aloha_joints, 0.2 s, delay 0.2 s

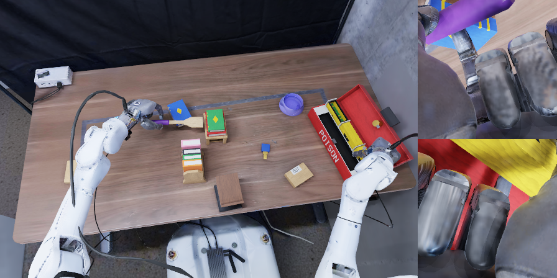R joints -61 4 27 -117 -101 -30 57, 418 -555 75, 11 1 -99, -14 99 0, 50, tips -57 -135 241, -53 -195 241, -25 -147 137, -3 -149 134, 15 -155 126. L joints 23 43 38 -81 27 -7 -27, 662 162 108, -2 -22 -98, 100 -3 -1, 14, tips -67 155 224, -70 181 226, -35 153 129, -16 156 127, 5 164 120. Camera 117 77 1038, 43 -8 -90, -18 -98 0
[0.398, 0.755, 0.661, -1.406, 0.479, -0.120, -0.479, 0.15, -0.067, 0.155, 0.224, -0.070, 0.181, 0.226, -0.035, 0.153, 0.129, -0.016, 0.156, 0.127, 0.005, 0.164, 0.120, -1.066, 0.077, 0.472, -2.049, -1.766, -0.526, 1.002, 0.53, -0.057, -0.135, 0.241, -0.053, -0.195, 0.241, -0.025, -0.147, 0.137, -0.003, -0.149, 0.134, 0.015, -0.155, 0.126]

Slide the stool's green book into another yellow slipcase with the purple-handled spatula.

[0.398, 0.755, 0.661, -1.406, 0.479, -0.120, -0.479, 0.00, -0.067, 0.155, 0.224, -0.069, 0.180, 0.226, -0.035, 0.153, 0.129, -0.016, 0.156, 0.127, 0.005, 0.164, 0.120, -1.063, 0.071, 0.467, -2.044, -1.773, -0.528, 1.012, 0.13, -0.052, -0.146, 0.239, -0.049, -0.184, 0.239, -0.025, -0.147, 0.137, -0.003, -0.149, 0.134, 0.015, -0.155, 0.126]
